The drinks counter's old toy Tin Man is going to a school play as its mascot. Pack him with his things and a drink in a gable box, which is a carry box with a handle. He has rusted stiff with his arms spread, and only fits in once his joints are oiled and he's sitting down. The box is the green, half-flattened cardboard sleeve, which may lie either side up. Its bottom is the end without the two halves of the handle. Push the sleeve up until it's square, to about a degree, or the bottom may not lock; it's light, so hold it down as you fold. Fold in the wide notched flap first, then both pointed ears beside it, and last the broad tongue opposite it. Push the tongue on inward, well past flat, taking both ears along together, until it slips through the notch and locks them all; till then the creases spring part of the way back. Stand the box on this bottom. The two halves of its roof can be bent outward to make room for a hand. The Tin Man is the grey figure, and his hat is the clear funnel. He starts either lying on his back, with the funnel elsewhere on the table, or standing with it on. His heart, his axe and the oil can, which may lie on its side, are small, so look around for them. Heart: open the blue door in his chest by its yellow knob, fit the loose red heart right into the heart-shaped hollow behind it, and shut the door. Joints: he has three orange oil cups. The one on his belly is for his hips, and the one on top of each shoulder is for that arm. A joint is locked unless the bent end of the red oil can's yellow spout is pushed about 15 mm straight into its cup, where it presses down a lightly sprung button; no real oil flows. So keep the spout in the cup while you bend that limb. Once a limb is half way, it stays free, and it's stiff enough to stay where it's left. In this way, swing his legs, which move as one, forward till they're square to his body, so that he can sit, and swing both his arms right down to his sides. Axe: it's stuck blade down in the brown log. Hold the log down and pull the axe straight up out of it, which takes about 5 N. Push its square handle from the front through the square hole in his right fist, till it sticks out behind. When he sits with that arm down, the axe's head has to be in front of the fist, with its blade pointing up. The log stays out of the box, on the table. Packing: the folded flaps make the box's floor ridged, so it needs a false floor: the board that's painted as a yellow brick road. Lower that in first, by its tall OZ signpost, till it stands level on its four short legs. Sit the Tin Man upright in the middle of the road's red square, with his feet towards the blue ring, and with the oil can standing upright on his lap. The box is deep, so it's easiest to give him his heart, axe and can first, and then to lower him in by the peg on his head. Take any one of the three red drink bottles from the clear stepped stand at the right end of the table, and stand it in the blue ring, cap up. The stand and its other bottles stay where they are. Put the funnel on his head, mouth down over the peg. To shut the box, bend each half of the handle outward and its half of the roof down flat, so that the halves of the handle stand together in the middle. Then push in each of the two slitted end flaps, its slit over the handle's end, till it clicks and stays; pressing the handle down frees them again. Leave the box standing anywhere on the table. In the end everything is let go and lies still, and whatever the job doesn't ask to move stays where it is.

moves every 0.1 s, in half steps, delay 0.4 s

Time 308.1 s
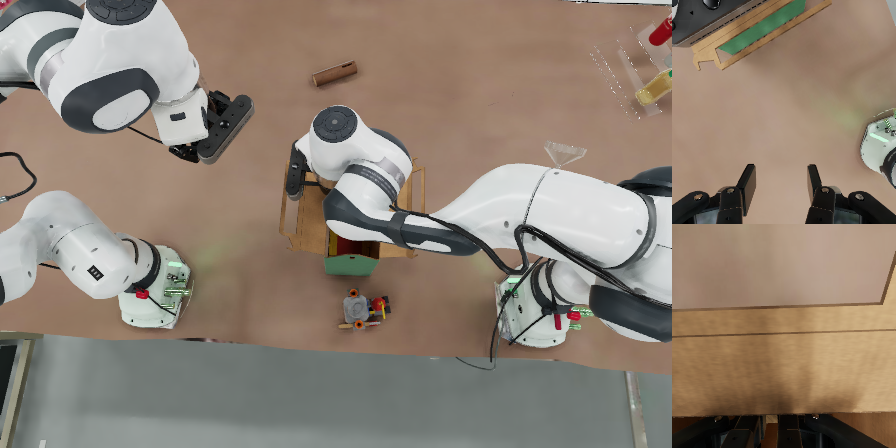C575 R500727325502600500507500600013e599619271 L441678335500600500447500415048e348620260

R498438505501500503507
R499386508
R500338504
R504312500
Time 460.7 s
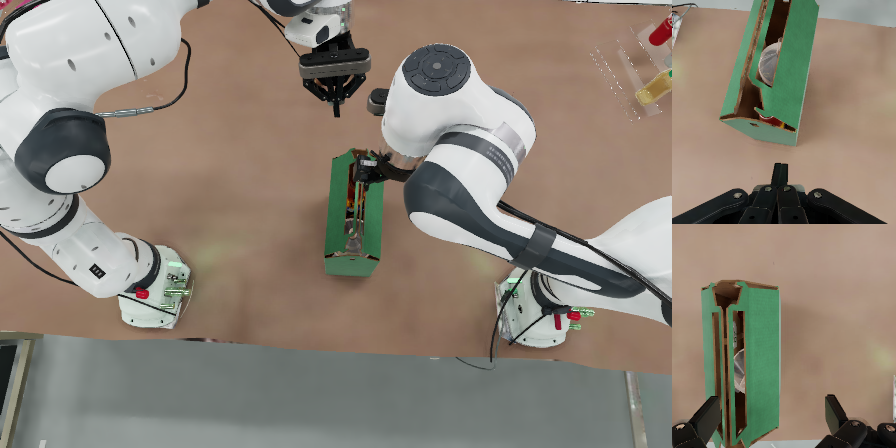C575 R523680315502600500600498495091e626614255 L505690361503590457400501496000e405621319

R463504506498504505500 L505498513507504503500
R473500506499504506500 L502502510507502503500
R479502504502502505500 L501506507507502503500
R481502503503502503500 L502510505507502505500
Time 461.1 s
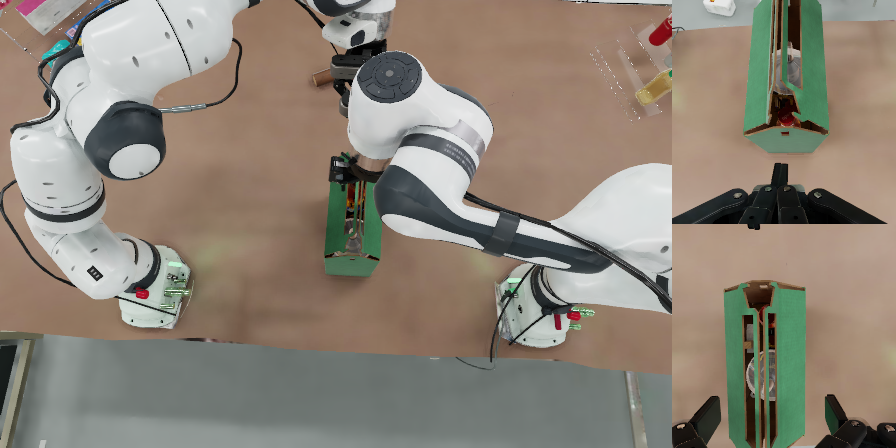C575 R514684316503600500600497494090e621612264 L514692360499589455400502506000e415631326

R482504501 L500510504507502505500
R484504502 L500510504507502505500
R484506502 L502510505507502505500
R483504504502504505500 L502510505507502505500
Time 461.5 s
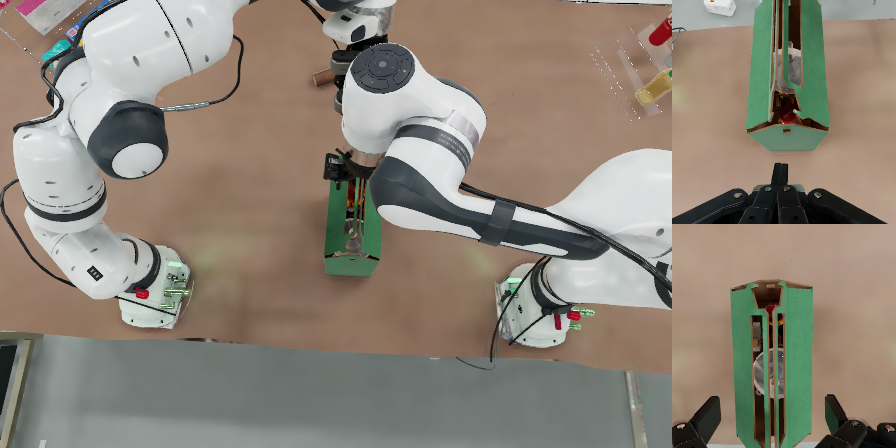C575 R513683317502600499600498494090e620612267 L515691360499589455400502506000e416631327

R483504504502504505500 L502512505507502505500
R483504504 L502512505507502503500
R483504504 L502512505507502503500
R483504504 L500510504507502503500
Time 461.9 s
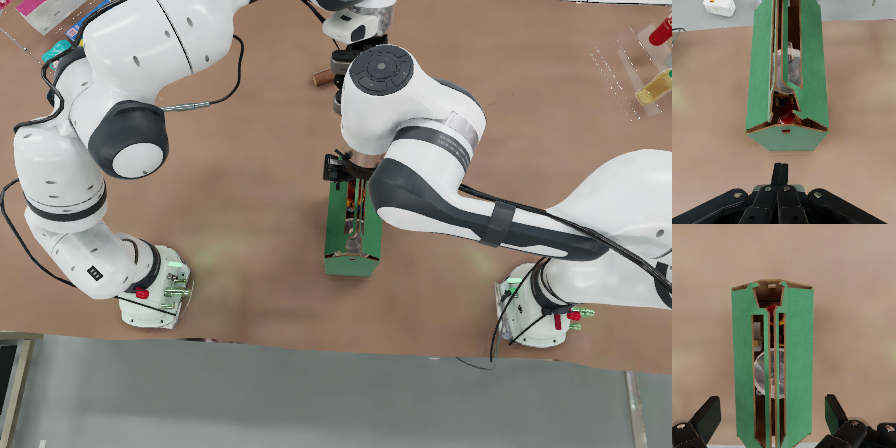C575 R512683317502600499600498494090e620612267 L514691360499589455400502507000e416631327

R487506501 L500510504507502503500
R491506500 L500510504509502504500
R496504498 L500510504508502506500
R498504499 L500510504507500505500
